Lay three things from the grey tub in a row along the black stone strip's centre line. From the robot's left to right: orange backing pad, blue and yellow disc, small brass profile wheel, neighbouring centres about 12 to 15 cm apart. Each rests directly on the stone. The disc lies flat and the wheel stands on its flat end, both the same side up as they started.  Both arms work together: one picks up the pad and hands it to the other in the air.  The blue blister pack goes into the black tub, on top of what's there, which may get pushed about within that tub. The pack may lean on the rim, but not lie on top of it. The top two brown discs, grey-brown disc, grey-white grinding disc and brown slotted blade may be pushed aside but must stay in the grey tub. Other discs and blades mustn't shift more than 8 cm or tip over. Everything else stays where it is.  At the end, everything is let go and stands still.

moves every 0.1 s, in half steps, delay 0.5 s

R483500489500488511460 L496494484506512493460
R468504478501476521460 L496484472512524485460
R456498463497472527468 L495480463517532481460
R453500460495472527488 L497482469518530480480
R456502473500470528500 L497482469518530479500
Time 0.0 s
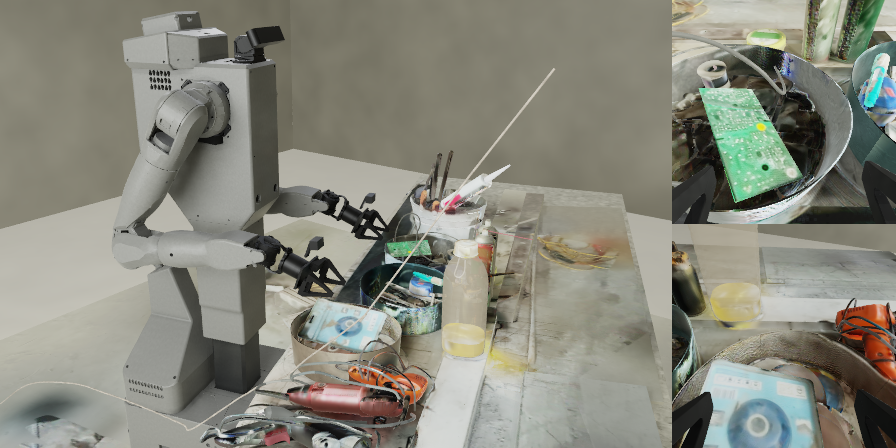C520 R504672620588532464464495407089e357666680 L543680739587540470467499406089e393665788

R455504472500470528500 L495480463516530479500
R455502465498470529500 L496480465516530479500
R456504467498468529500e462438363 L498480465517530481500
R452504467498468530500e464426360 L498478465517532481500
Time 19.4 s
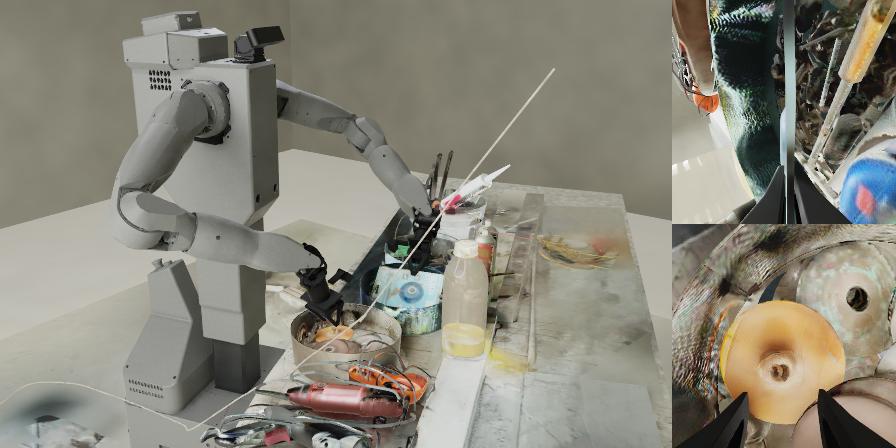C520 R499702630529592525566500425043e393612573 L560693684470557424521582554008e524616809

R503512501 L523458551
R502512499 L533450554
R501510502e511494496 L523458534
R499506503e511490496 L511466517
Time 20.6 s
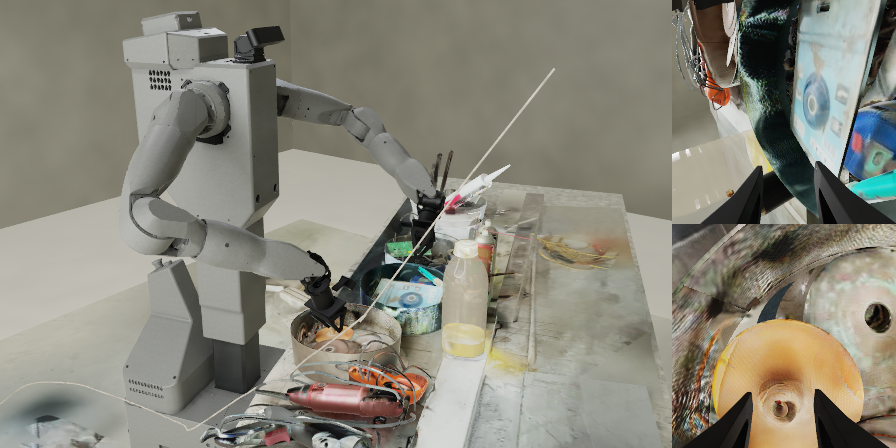C520 R501709633528592526567500426039e397615574 L563680693469557424521582553031e523608818

Re511490496 L504488505
R504496499 L504494505
R509492495 L501500504
L499504504
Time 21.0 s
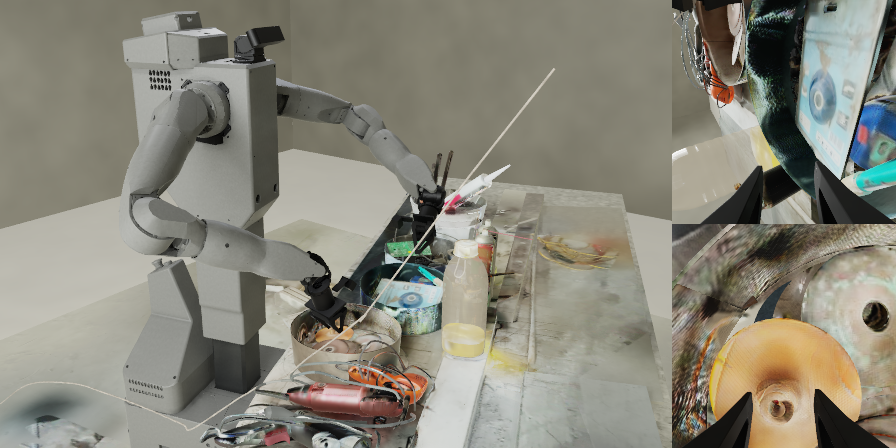C520 R502709633529592525567500426039e398615574 L564676694470557424521582553031e523606819

R494506502 L499504504
R496504501 L499504504
L499504504
hold
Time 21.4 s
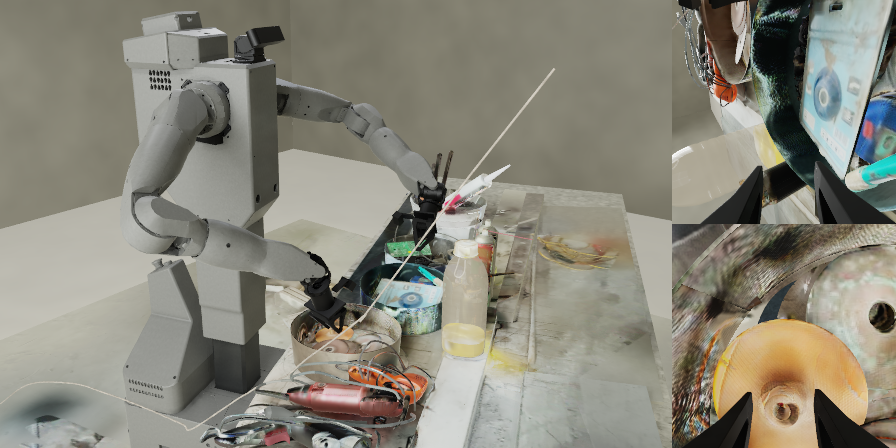C520 R502709633529592526567500425039e398614574 L565674694470557424521582553031e524605820

hold
hold
hold
hold
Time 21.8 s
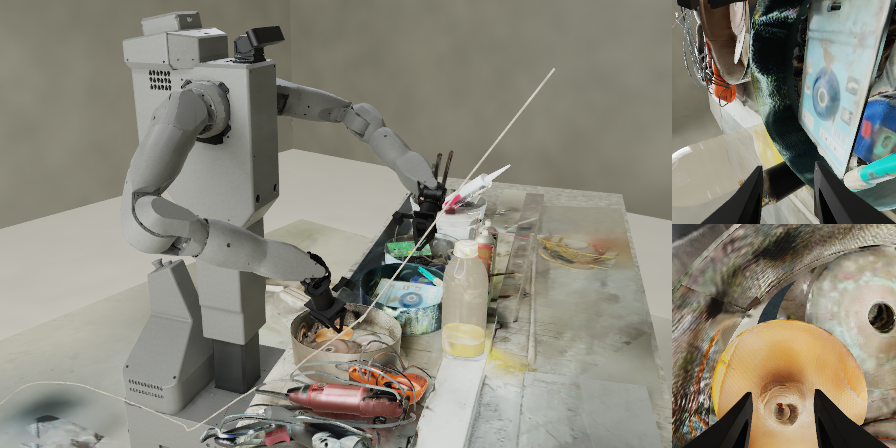C520 R501710633528592526567500426039e399614574 L565674694470557424521582553031e523605820

hold
R500500500500500500462
R500500500500500500462
R500500500500500500476
R500500500500500500478
R499500498500500500478
R500500500500500500478
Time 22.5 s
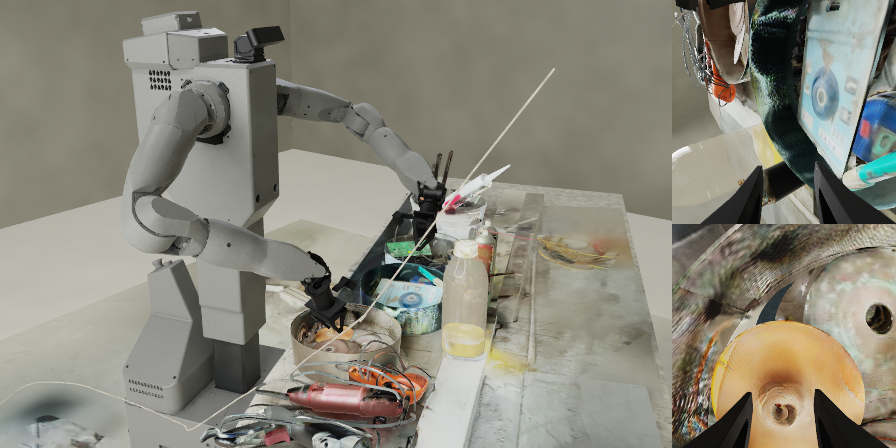C520 R502709633528592526567500426032e399614574 L565674694470558424521582554031e523605820

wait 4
R500494500 L476494517494492500508
R503486501 L453490534489484500508
R503482503 L443492549488482502505
R506476504 L442502557490482502500
R507474506 L442498551488480502500
R506474504 L440490545488484502500
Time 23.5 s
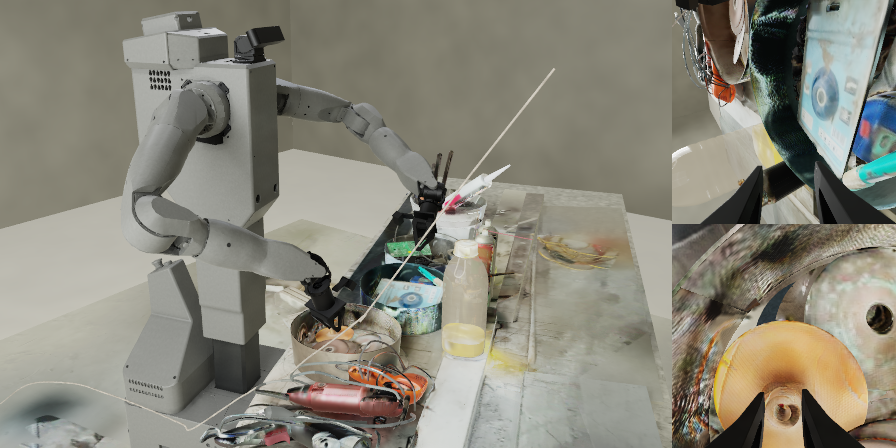C520 R502709633528592526567500426023e399614574 L564674694470557423521582553033e522605822

R507460506 L440492545488482502500
R507444508 L440492545487480500500e435494566
R509436507e504470488 L441494543489482500500e437494559
R510428509e503466486 L430502536488482502500e440494552
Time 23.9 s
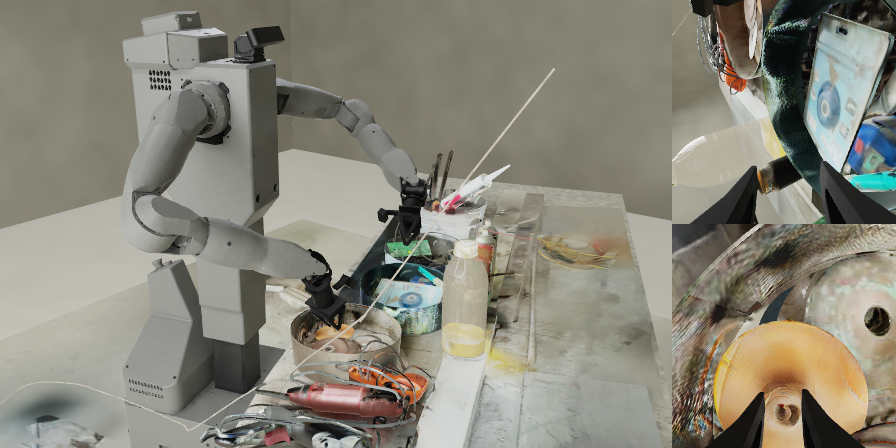C520 R502708634528593525567500425023e399613573 L554671702480551416515586549038e514603835

R510420511 L423504528488482502500
R509422512 L429506522490484502500
R508436527503498501490 L429504511489484500500
R506448538504496505490 L427502503487482500500
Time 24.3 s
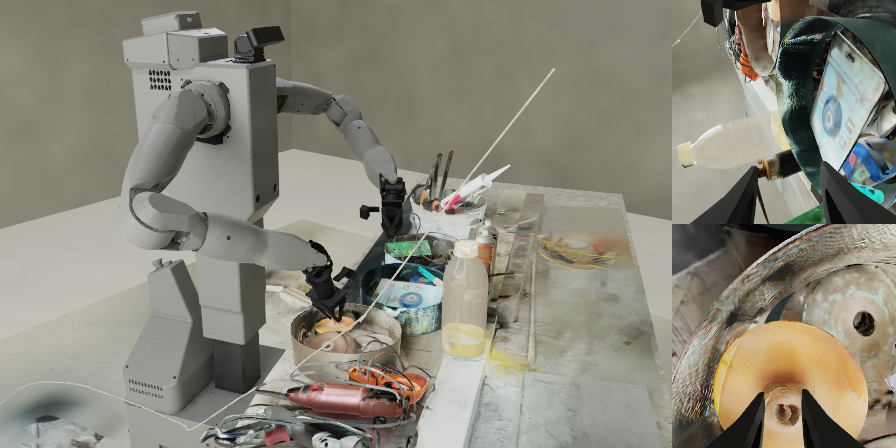C520 R502701634528593525566500425023e399611572 L544668709491543410509590542038e504601847

R506454545504496505490 L423504500488484502500
R511462560507496506490 L422508501488484502500
R513470576509496507490e564490500 L423504500487482500500
R515476575509494507490e578472497 L425504498489484500500
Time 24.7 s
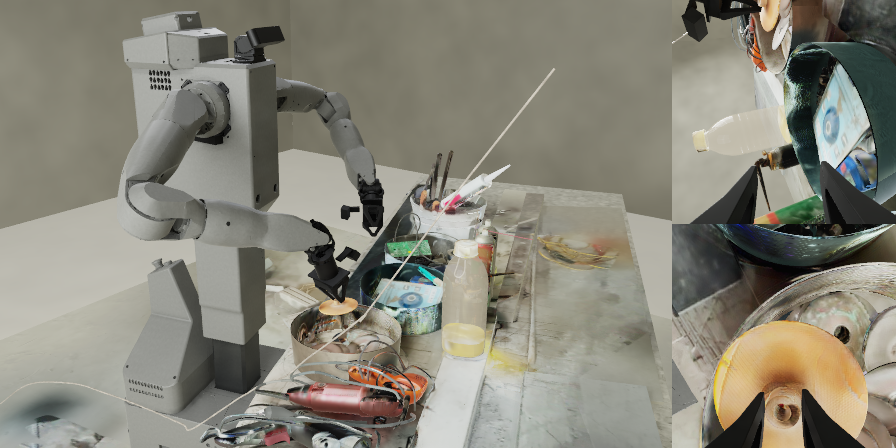C520 R504687636529592525566500425023e399606570 L531668714503535407504593536038e494600855

R515472582508494510490e589462497 L425506498490486502500e470528507
R527462590510494509490e601462501 L431504493487484500500e471536502
R531458595509494507490e607464508 L431502491485480501500e470542500
R528460605510492509490e614468514 L445508471484478502500e485562482
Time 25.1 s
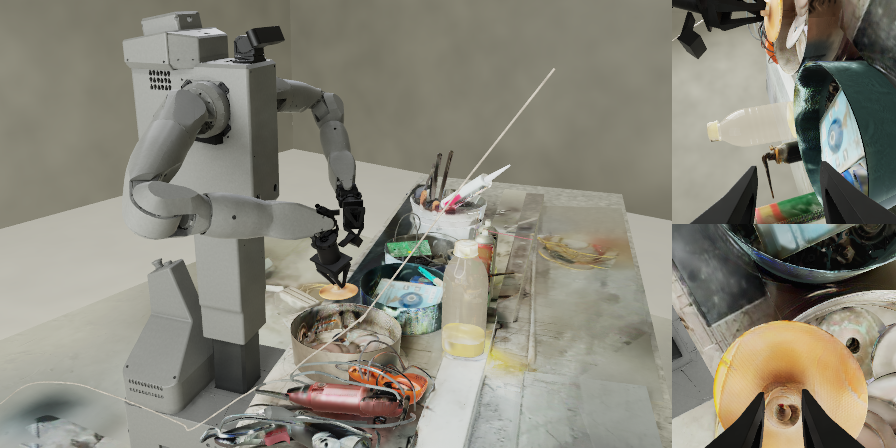C520 R505680644524593528567505426023e403605570 L518668714515527405500596527038e489600858

R525464604509492512490e611472519 L466510448484480504500
R524466594508492510490e597478522 L492508437486484503500
R522472560505494502490 L507500455489492500500
R515480541503496501490 L506498481495496498500
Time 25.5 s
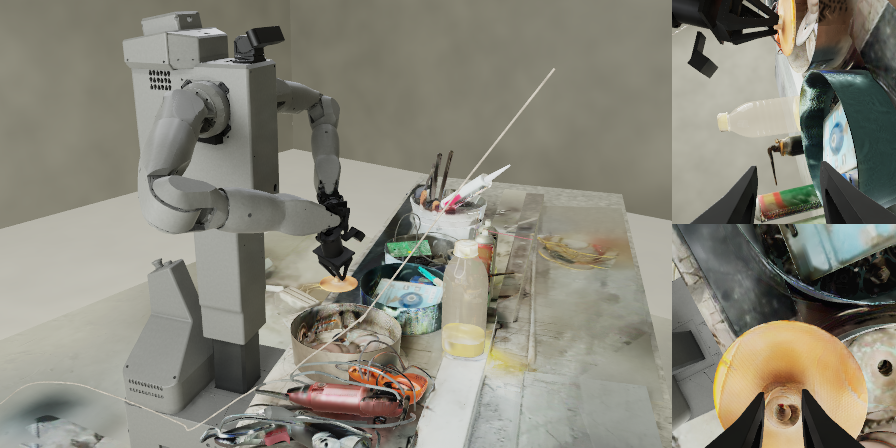C520 R505679654518593533568513427023e414602570 L508669714526521406499598521038e485604859

R504492533504498505490
R502496533502498506490 L501502504
R505492532503498503490
R506488528
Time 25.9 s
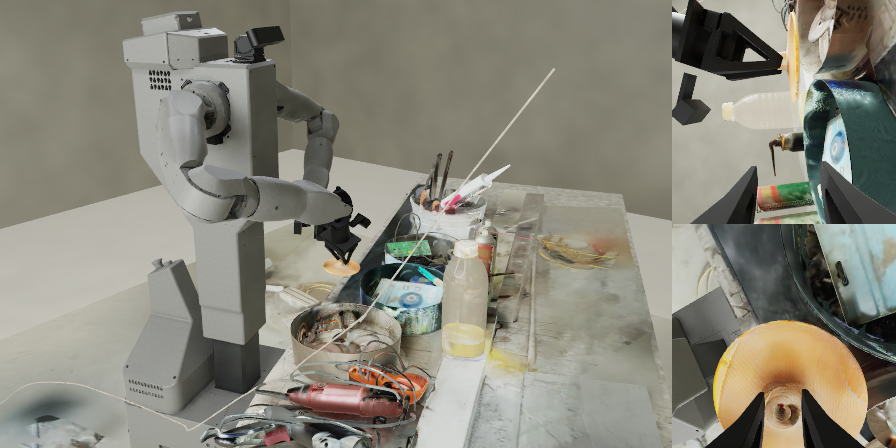C520 R508674672510591539570522432023e431598573 L502671705536513408495599512038e485615854

R501492521503498503490
R502494518
R506494515
R501494519503498503490
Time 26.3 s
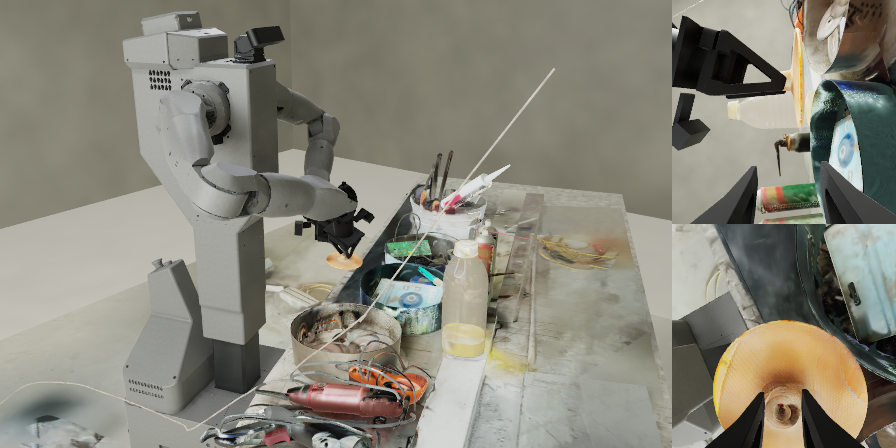C520 R510672677507591540569524432023e437597575 L502670704537511408496599510038e485618852

R500494517
R502496510
R500498506
hold
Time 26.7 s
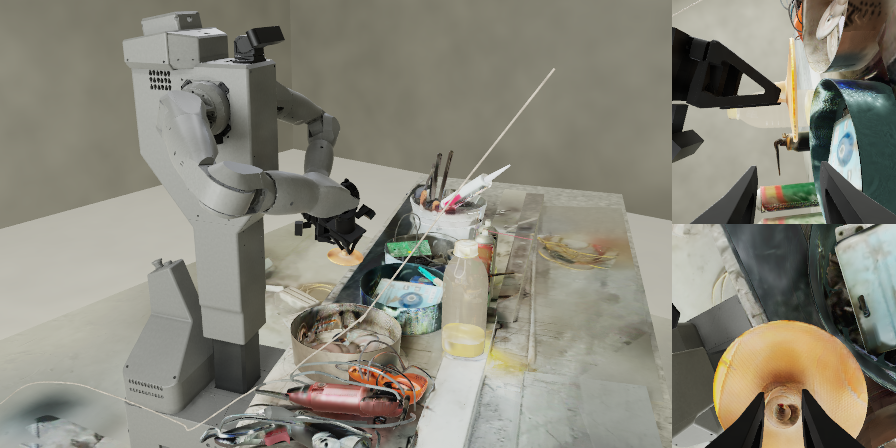C520 R510671681506591542569526433023e440597576 L503670704538511408496599511038e485618853

hold
hold
L504504482500500500489
L506506464500500500489
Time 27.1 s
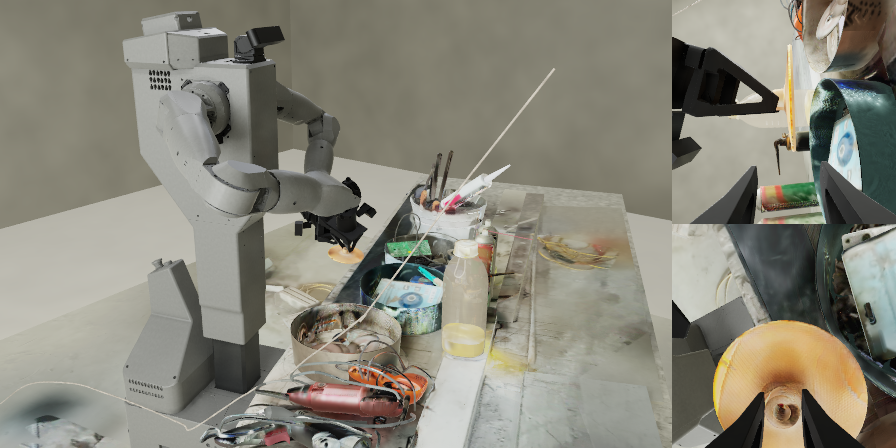C520 R511670683505590543570528434023e442597577 L503670704538511408496599511038e485618853

L507508455498500501494
L504500452
L505498462
L505500479
L505500483
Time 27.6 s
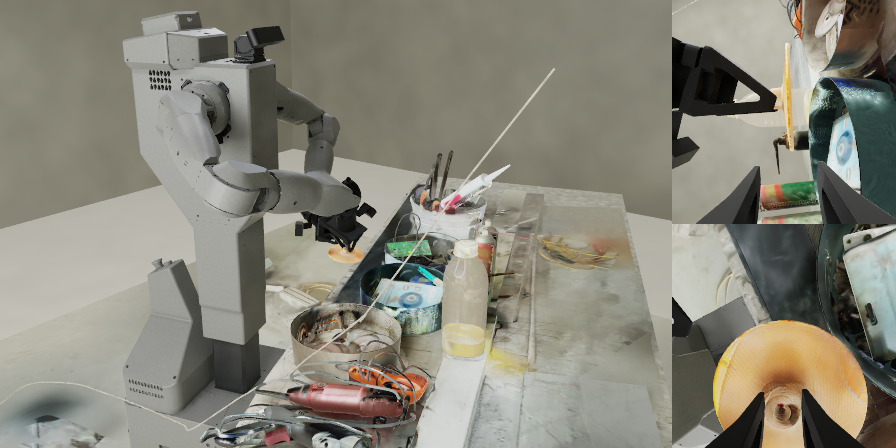C520 R511670683505590543570528434023e442597577 L503672704538512408496599512031e486619852

L505502485
L506502483
L503498480
L503498478
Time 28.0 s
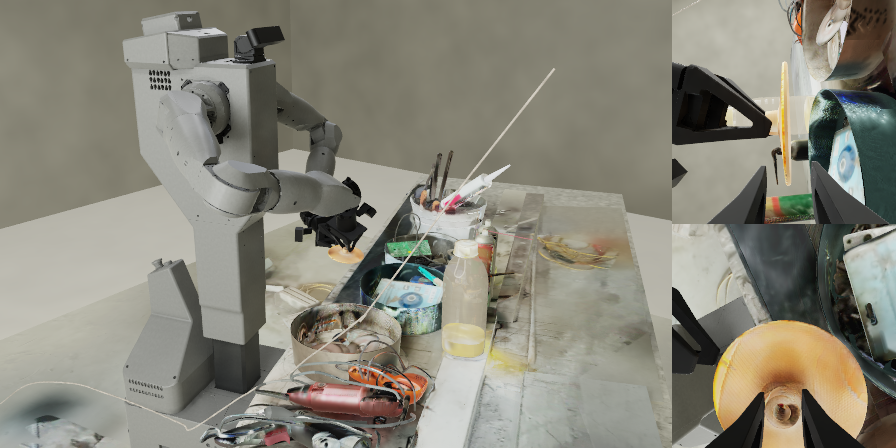C520 R511670683505590543570528434023e442597577 L503672696537511408495599510027e488625846

L503500480
L504500488
L502498493
L503498497
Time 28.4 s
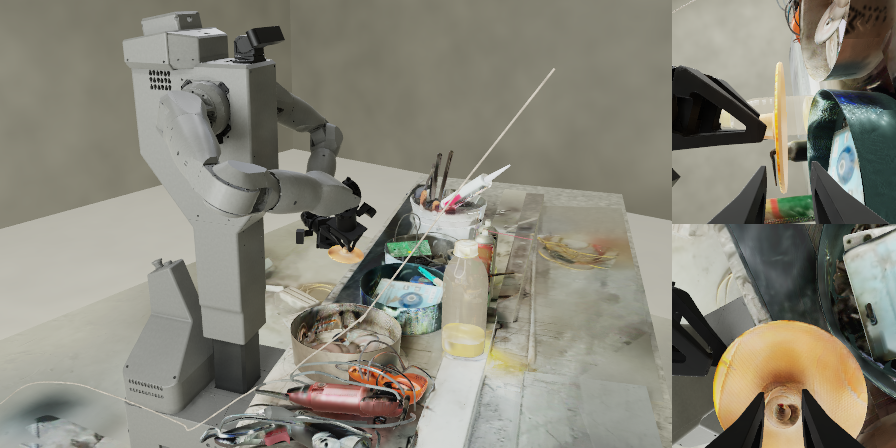C520 R511670683505590543570528434023e442597577 L504673694538512408495599511027e488626845

L503498497
L503498497
L503496497
L502498499
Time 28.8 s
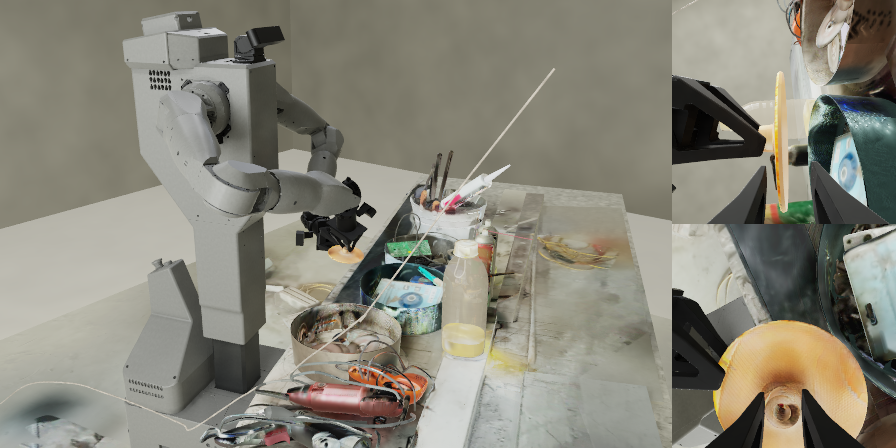C520 R511670683505590543570528434023e442597577 L504674691538511408495599510027e489628843

hold
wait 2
L501494496500500500473
L502490493500500500473
L502492495500500500485
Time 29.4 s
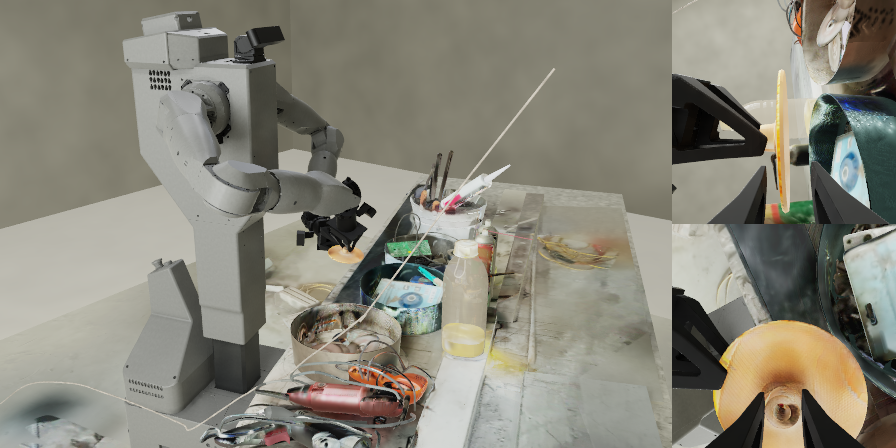C520 R511670683505590543570528434023e442597577 L505674691538511408496599510027e489628843

L501494497
L501496497
L501496497
L501496497
L501496497
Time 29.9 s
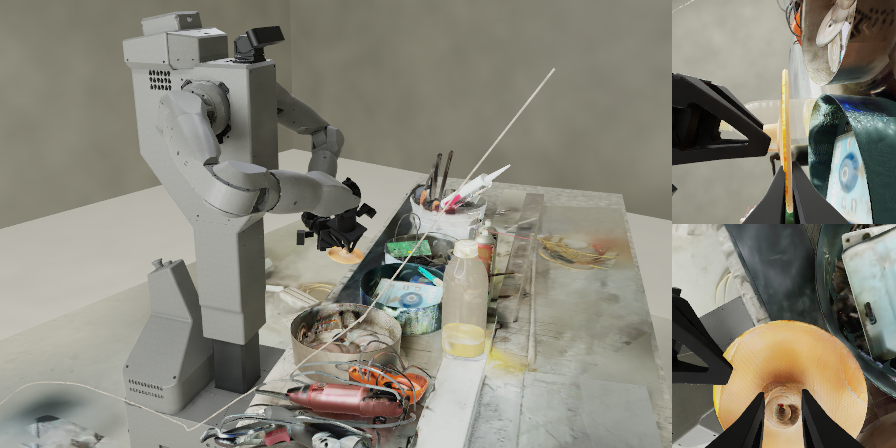C520 R511671683505590542569527433023e442597577 L505673691538512408495599511004e489628842

L501496497
L501496497
R500500500500500500522
R500500500500500500522
R500500500500500500520
R503500497
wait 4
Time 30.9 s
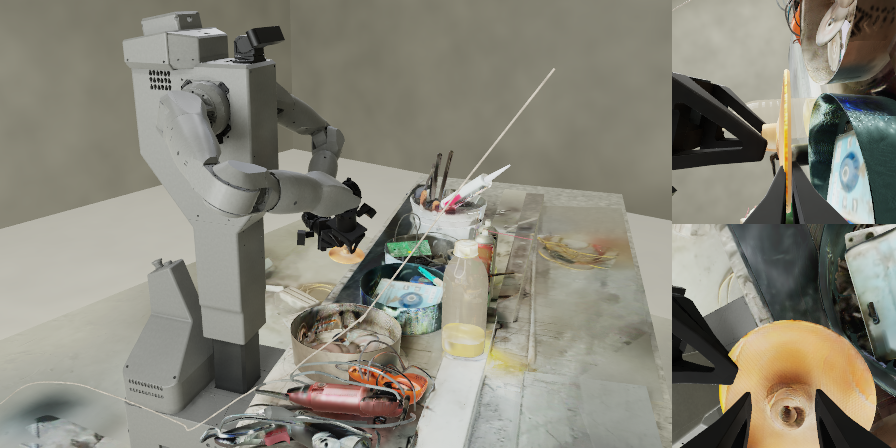C520 R510670683504590543569529434041e442597577 L505673690538512408495599511004e490628842

hold
R499476485
R497454474
R500460464501490497500 L508508529504504501497
R502480452500482494500 L518516555507506502497
R499502451500480494500 L528520577511506502497
R495506468499488498500e476506492 L528520558509500501497
R500504466501488496500e474514493 L524516553507504502497
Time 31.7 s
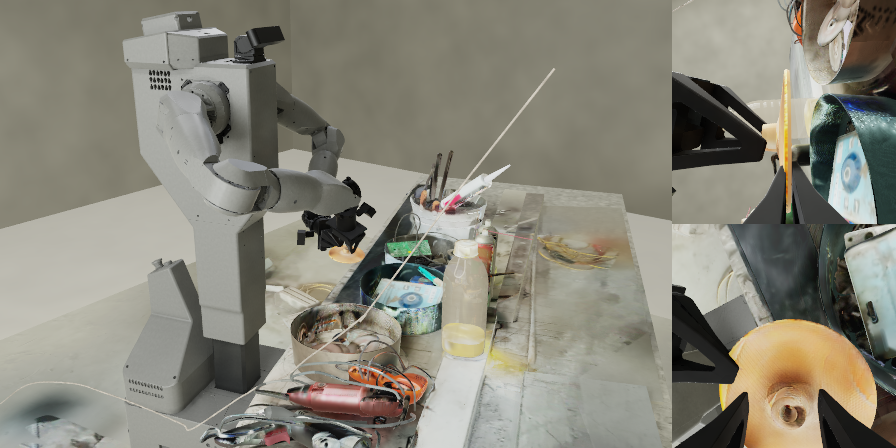C520 R510669683503590543570528434043e442595577 L505673690538512408495599511004e490627843

R495510463502482495500 L521516556508506504497
R483522453502478499500 L525518569510506503497
R497510463499488498500e475512494 L527516556508500499497
R508498465500488494500e473520495 L524518555509502501497
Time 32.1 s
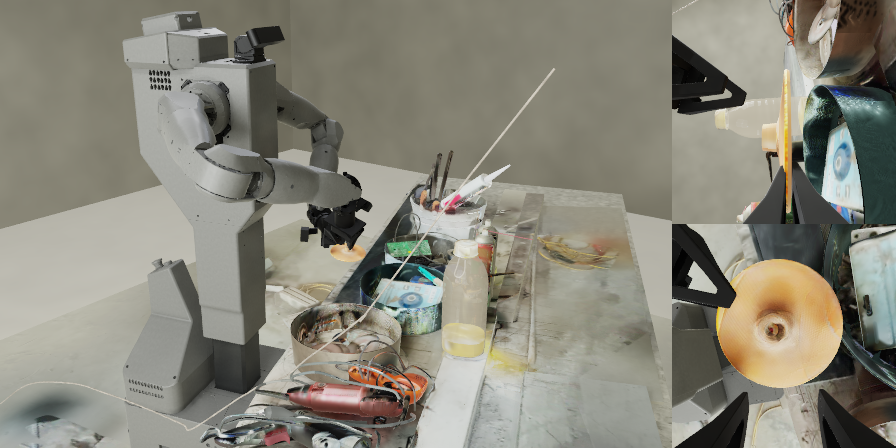C520 R508665676501590544578527444043e439588574 L508674699534516407495599515004e489621848

R495508463501480496500 L519518559508506504497
R476528453500478500500 L524518570510508503497
R493516462499488498500e473518495 L527516556509502501497
R507498466501488496500e471524496 L527516556509502501497
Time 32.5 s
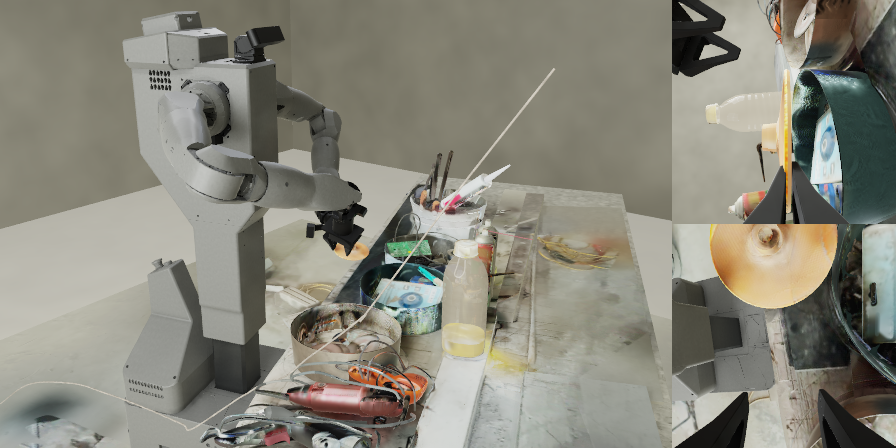C520 R506667670496589545585526455043e435588572 L512677709530520407494598519004e487613854

R497506463502480495500 L521516558507506502497
R477528455502478499500 L525518569509506501497
R485518465500488500500e471520498 L524516555508502499497
R497506463501488497500e472526500 L525516557509502501497
